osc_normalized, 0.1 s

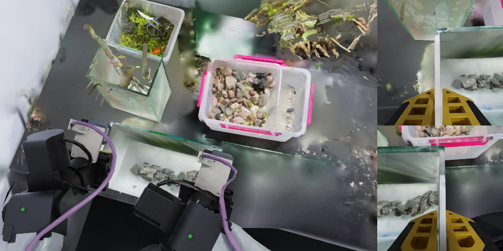R 215 -16 179, 51 -19 -84, -28 -96 5, 5. L 276 221 178, 52 -17 -84, -27 -96 3, 5. Camera 148 -6 863, 27 6 -96, 1 -100 -6

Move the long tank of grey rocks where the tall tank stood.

[-0.011, -0.126, -0.002, 0.004, -0.009, -0.001, 1.00, -0.007, -0.140, 0.003, -0.024, 0.007, 0.002, 1.00]
